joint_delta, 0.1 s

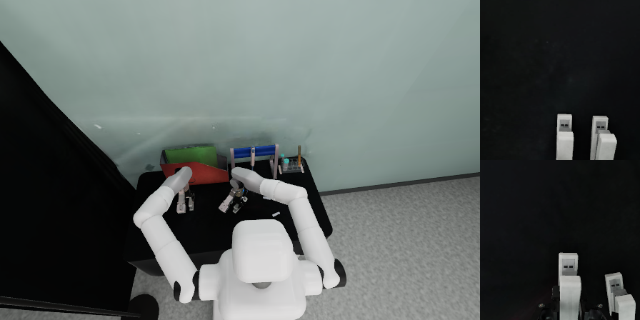R joints 90 -5 -122 -48 28 -1 65, 464 47 64, -7 6 -100, 68 73 0, 20. L joints -95 37 127 -54 39 -61 -23, 520 340 84, 1 0 -100, -3 100 0, 34. Camera -119 52 1247, 62 -3 -79, -7 -100 -2

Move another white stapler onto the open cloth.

R513509487474467425495480 L500500500500500500500501
